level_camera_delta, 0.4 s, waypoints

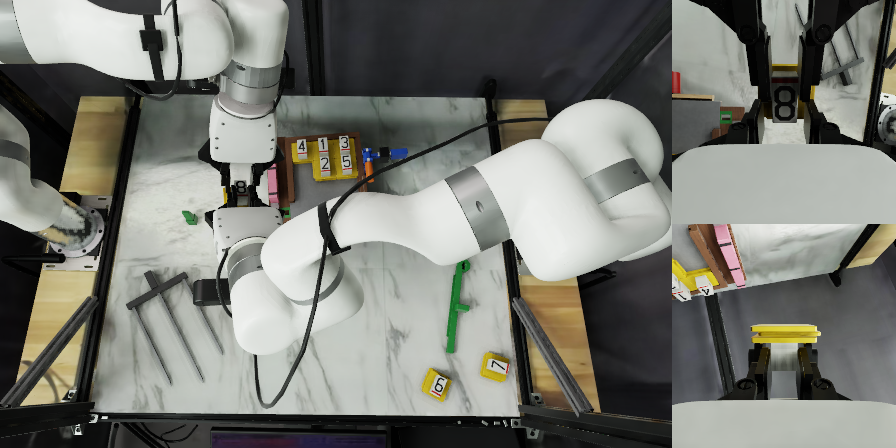R -156 677 288, -26 52 81, -95 -27 -14, 20. L -165 696 321, -21 90 -38, -95 -27 -13, 36. Camera 991, 0 94 33, 100 0 0

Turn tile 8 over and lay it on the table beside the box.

R500500500500500500480 L499502499500500500464
